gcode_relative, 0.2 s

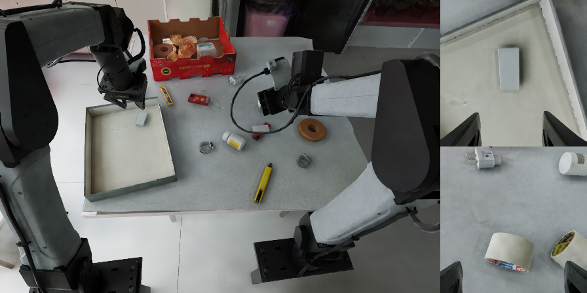R 424 -250 96, 76 3 -65, 22 -95 21, 76. L 414 152 98, 14 -3 -99, -19 -98 1, 47. Camera -60 -1 556, 56 -12 -82, -13 -99 6

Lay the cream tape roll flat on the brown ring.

T1 G91 G1 X-0.5 Y-1.1 Z-10.6 A4.2 B-2.8 C-5.6 S76.2
T2 G91 G1 X0.0 Y0.1 Z0.4 A0.0 B0.0 C0.0 S47.4
